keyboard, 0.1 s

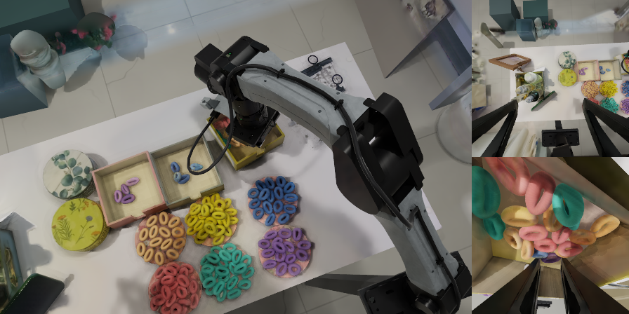R 47 734 269, 20 97 -10, 53 -2 85, 32. L -377 440 -1, -16 88 45, 95 1 32, 98. Camera 759, 0 96 29, 100 0 0

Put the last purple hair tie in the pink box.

R> x1
